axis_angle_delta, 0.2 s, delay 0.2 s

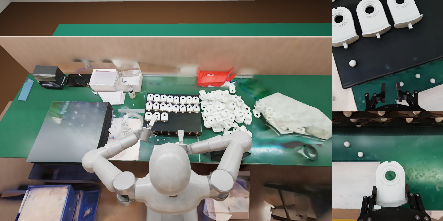R 310 -64 78, 35 4 -94, -1 -100 -5, 54. L 441 130 99, 40 -14 -91, -32 -95 0, 21. Camera -81 14 1349, 51 1 -86, -3 -100 -2

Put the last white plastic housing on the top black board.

right position: 11.4 1.4 4.6; rotation: 0.38 -0.83 -0.40 4.8; gripper: 4.2
left position: -4.0 -2.3 -4.6; rotation: 0.05 0.82 -0.57 0.9; gripper: 2.2
